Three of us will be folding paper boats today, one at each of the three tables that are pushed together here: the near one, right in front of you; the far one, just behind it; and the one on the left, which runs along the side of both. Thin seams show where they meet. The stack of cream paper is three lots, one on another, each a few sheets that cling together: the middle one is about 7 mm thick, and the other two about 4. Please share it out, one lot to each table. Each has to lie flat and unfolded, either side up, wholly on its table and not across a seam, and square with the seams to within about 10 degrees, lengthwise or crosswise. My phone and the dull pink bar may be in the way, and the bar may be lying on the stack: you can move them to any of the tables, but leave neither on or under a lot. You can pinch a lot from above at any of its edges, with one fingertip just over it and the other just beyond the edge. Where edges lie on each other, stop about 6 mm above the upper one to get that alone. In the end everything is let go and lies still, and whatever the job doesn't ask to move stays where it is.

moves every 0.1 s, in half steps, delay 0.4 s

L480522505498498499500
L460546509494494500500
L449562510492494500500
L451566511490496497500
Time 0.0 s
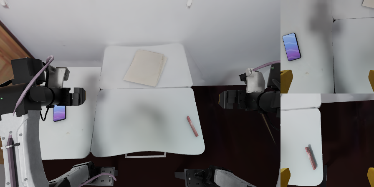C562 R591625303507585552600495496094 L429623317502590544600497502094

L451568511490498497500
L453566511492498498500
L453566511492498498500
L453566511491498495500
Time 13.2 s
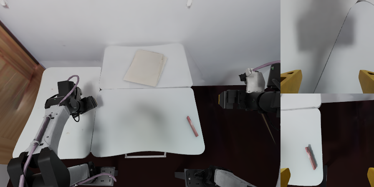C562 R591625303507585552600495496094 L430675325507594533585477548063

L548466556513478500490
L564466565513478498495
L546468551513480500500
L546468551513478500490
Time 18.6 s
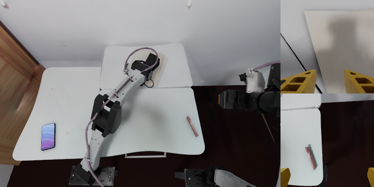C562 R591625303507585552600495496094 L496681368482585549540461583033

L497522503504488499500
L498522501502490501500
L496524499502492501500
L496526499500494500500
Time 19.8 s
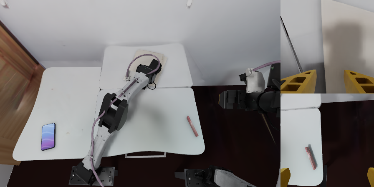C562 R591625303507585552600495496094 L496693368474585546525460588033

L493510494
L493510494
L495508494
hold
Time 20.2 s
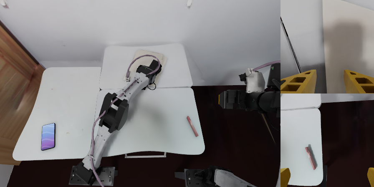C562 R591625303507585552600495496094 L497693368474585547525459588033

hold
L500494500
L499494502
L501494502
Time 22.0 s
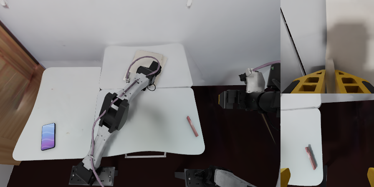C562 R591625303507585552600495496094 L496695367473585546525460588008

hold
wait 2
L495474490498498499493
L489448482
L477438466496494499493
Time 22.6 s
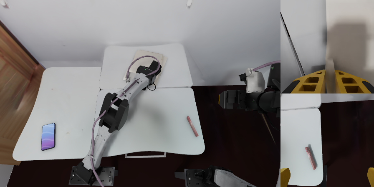C562 R591625303507585552600495496094 L496694368473585546525460588008

L465430454499492498493
L458436446497490497493
L447462439494490500493
L438486434489490501493
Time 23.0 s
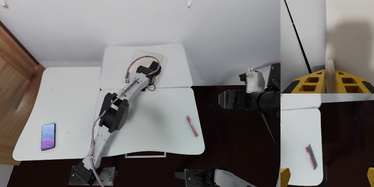C562 R591625303507585552600495496094 L494692365471586542525465590008

L434498435487490500493
L428496441488488499493
L425492445490488497493
L427492445490488497493
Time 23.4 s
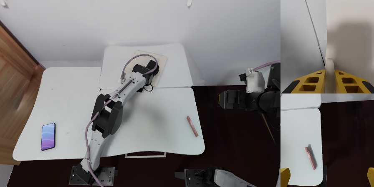C562 R591625303507585552600495496094 L486684353467587537522469593008

L426494447490490497493
L423498448490490497493
L423500450488490497493
L420500452488492497493
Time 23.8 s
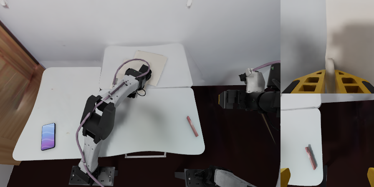C562 R591625303507585552600495496094 L476684346464588530518475595008

L420502452488494497493
L422502452487496496493
L422502454487498496493
L421502458487498496493
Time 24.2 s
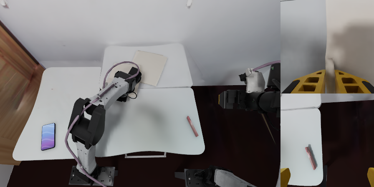C562 R591625303507585552600495496094 L462683338461589523510479597008

L421504456486500498493
L421504458486500498493
L420506460487500496493
L421506462488500497493
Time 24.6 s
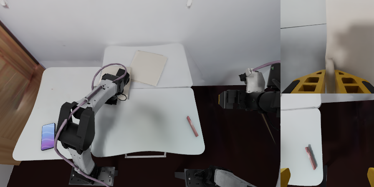C562 R591625303507585552600495496094 L451682333460590517506483598008

L420506462488500497493
L420506462487502496493
L421506462487502496493
L421508464488502497493
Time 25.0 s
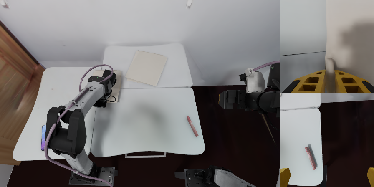C562 R591625303507585552600495496094 L436682328459591511501489599008

L422512467488502497493
L424514467489502495493
L426524468491502495493
L436532469493504496493
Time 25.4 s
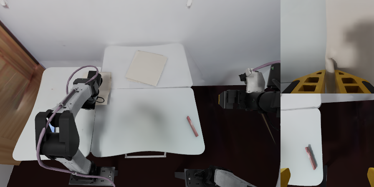C562 R591625303507585552600495496094 L422682324459591506497493600008

L446534470493504494493
L458532471493506494493
L478524477493506494493
L485526479493506494493
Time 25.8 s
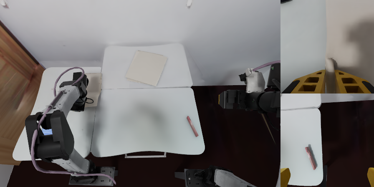C562 R591625303507585552600495496094 L409685322459591503494494600008

L487528481495504494493
L483532478495504494493
L486532477493502494493
L490532478492502493493
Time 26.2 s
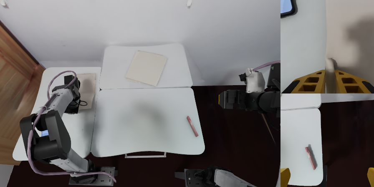C562 R591625303507585552600495496094 L404686320459591503495494600008

L491532481492502493493
L491536481492502493493
L492540479492502493493
L496538478492504493493
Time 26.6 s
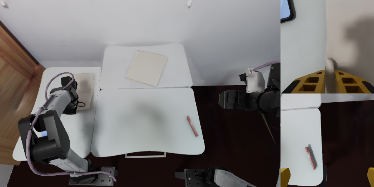C562 R591625303507585552600495496094 L400688320458591504495493600008

L502534478490504493493
L504532478490504493493
L506530481492502493523
L506530481492502493523
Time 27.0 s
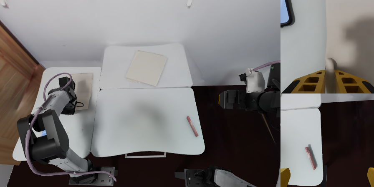C562 R591625303507585552600495496094 L398689320458591505494492600008

L506530481492502493516
L505524485493502494500
L503514490
L501506496
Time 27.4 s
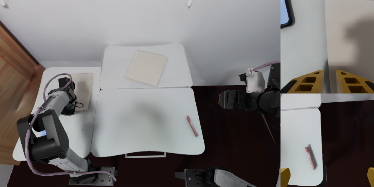C562 R591625303507585552600495496094 L398689319458591504495493600029

hold
hold
hold
hold
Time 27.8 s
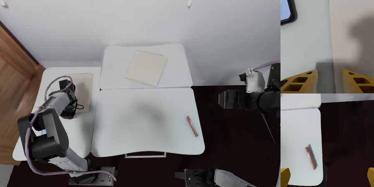C562 R591625303507585552600495496094 L399692317461592502496496600029

R483510522501498502486 L502480501500506500500
R464518546503498505486 L506460502500512500500
R451528561500498508493 L507440504502518501500
R462532543496502507500 L505436512506516502500
R464532544496504507487 L508416517510522503500
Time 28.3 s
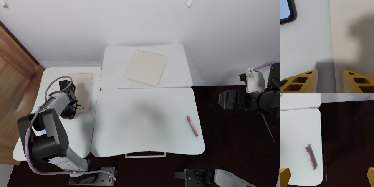C562 R589625305506584554600495497084 L399693317461592501497498600029

R460530551500504508487 L514404517510528503500
R453534561500502508493 L519388520512534503500
R464534544496504507500 L513402527515528505500
R464534544496504507486 L520404525513530504500
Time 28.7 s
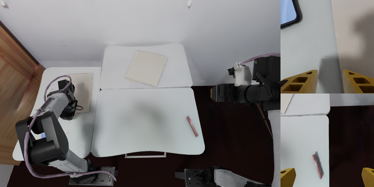C562 R582629314501584555600499500071 L400687315463593501505502600029

R460530551498504508487 L527406516510532503500
R451534561498502508494 L533392516510536503500
R464528546498502506500 L525404520513530504500
R463518549502502507486 L515430521513520504500
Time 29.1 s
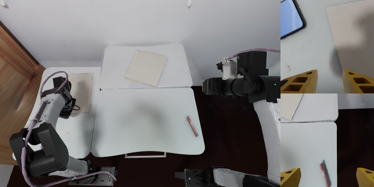C562 R575632323497583556600503501057 L402676314464593506519501598029

R459510555504502507486 L508458517510512503500
R449516566504500507493 L507468512508508500500
R461510555504502507500 L506468514508506500500
R461506555504502507489 L506468514510504501500
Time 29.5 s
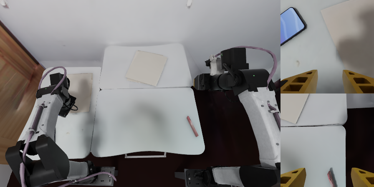C562 R569638330494584554600506502047 L404667315464593512530499595029

R455502560508502509489 L504466514510502503500
R446506572508500509495 L503470511510502503500
R458508552504500507500 L504478507508502502500
R457508554504500507500 L501488502
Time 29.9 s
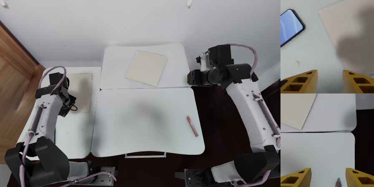C562 R562643340491584554600509503033 L405666315465593513532499595029

R453506561505500510500 L501496502
R443508573507500510500
R455510555504500509500
R455510554504500509500
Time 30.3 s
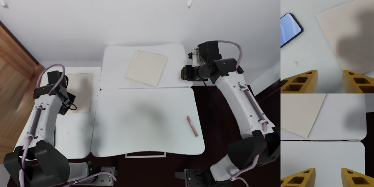C562 R555646348489583555599512503030 L405663317465592516533496594029

R451506561507498510500
R442506569507498512500
R449510554503498511500
R454510545504498509500
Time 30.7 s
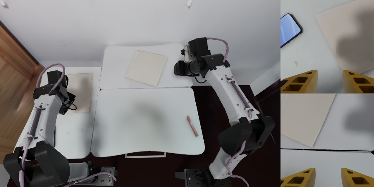C562 R549650356487583555599514503030 L405663317465592517533496594029

R462506539504498509500
R462500539504498509500
R465500534504498509500
R469504526502498507500
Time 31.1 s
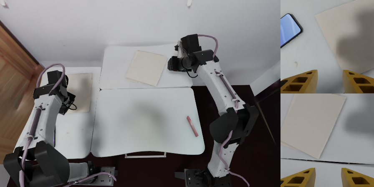C562 R542653366483581557598517505030 L405663317465592517533496594029

R473504521500498506500
R475502520500498506500
R476502518500498506500
R477502516500498506500
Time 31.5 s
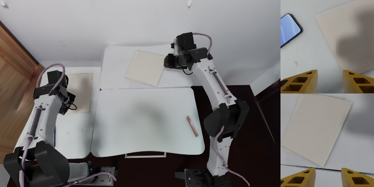C562 R538654371481579558598519505030 L405663317465592517533496594029

R477502516500498506500
R480502513
R483500508
R486500504
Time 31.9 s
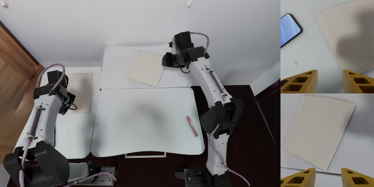C562 R537655374480579558598521505030 L405663317465592517533496594029

R487498502
R487498502
R487498502
R489498503
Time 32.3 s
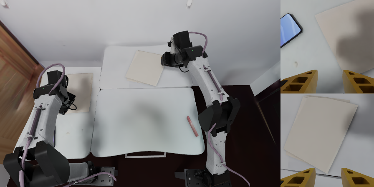C562 R536655375480579558598521505030 L405663317465592517533496594029

R493500502
hold
hold
hold
hold
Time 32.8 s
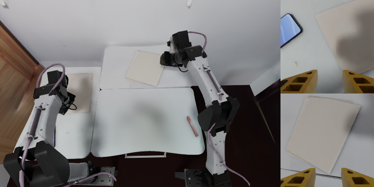C562 R534655375478578558597523506030 L405663317465592517533496594029

R502528513504510493500
R505554526510522486500
R506566521505522485500
R519584514500530477500
R525582528505534476500
R529580523502532478500
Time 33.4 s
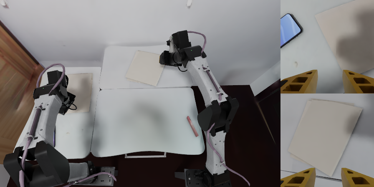C562 R532658379480575563597522504030 L405663317465592517533496594029

R530596519499534475500
R531598522502538471500
R528582519503532476500
R528582517503532474500
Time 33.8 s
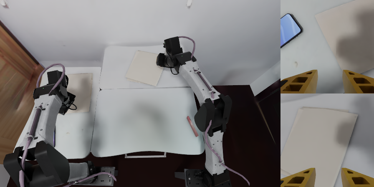C562 R531666383492574567599516495030 L405663317465592517533496594029

R530568519505532474500
R529558521507532475500
R525532516508524481500
R522520511508518488500
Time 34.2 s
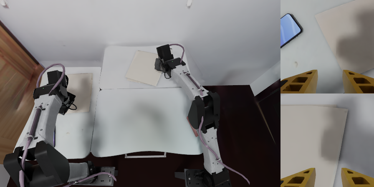C562 R531680387508573568598506482030 L405663317465592517533496594029

R519510512509514490500
R517512511509512492500
R517522507505510491500
R513522504502508492500
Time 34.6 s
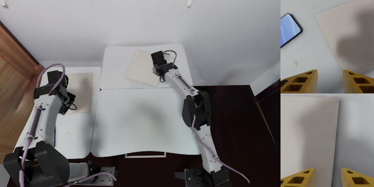C562 R532691389521572566596498472030 L405663317465592517533496594029

R513520504502508492500
R511518505504508493500
R510514507504508493500
R511510505504506493500
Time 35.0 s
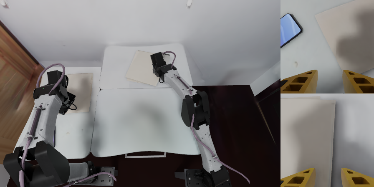C562 R533693390524570567595497469030 L405663317465592517533496594029

R509504505506506495500
R512500503506506495500
R513502500502506494500
R513504498500506492500
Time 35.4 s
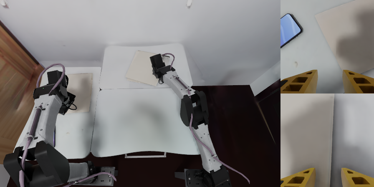C562 R533697391525570567595497468030 L405663317465592517533496594029

R513504498502504492500
R513502500502504494500
R511504497500504494500
R508506494497502495500
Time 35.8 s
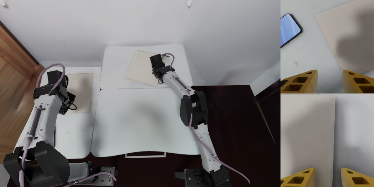C562 R533696391525570567595497468030 L405663317465592517533496594029

R506506493
R503506497
R501506496
hold
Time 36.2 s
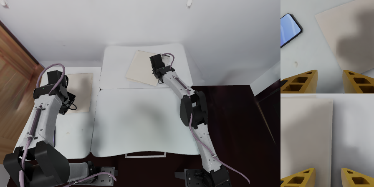C562 R534696392528568568594496466030 L405663317465592517533496594029

hold
R501502498500500500470
R501502498500500500470
R500498500500500500491
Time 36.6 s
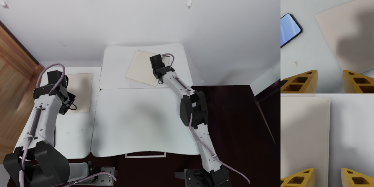C562 R534697391528568568594495466030 L405663317465592517534496594029

R498496501500500500492
R498496501500500500492
R498496501502500501492
R498496501
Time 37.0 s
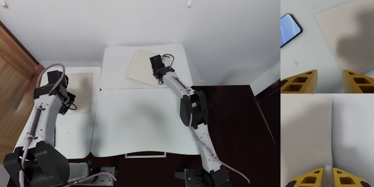C562 R535697391528568567594495466009 L405663317465592517533496594029

R498496501
hold
R498496501
hold
R498496501
hold
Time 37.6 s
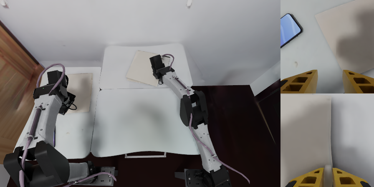C562 R535697391529568567594494466009 L405663317465592517534496594029

hold
hold
hold
hold
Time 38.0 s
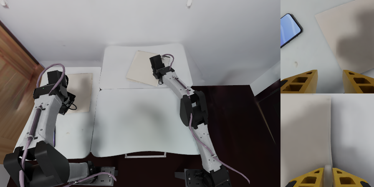C562 R535697391529568567594494466009 L405663317465592517534496594029

hold
R500474492
R501448484500498500492
R504438457500494500492
R507430435501490502492
R507424440505490504492
